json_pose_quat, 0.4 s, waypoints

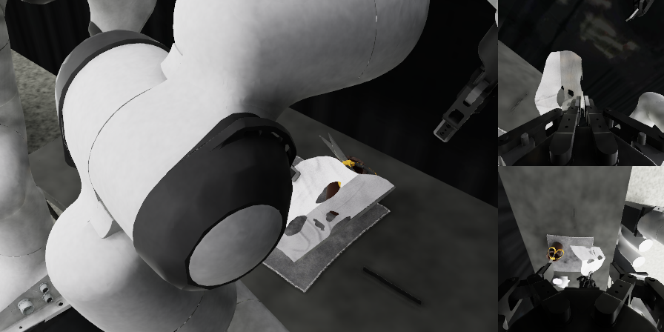R 400 -314 467, 0 31 -95, -100 0 0, 85. L 361 -73 247, -15 -98 -11, -71 3 70, 5. Camera -252 -496 941, 56 48 -68, 65 -76 0
{"right": {"position": [0.400, -0.314, 0.467], "rotation": [0.111, -0.699, 0.698, 0.110], "gripper": 0.085}, "left": {"position": [0.361, -0.073, 0.247], "rotation": [0.634, 0.663, -0.338, 0.209], "gripper": 0.005}}

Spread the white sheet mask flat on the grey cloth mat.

{"right": {"position": [0.400, -0.315, 0.467], "rotation": [0.108, -0.699, 0.699, 0.107]}, "left": {"position": [0.342, -0.063, 0.238], "rotation": [0.564, 0.732, -0.373, 0.082], "gripper": 0.000}}
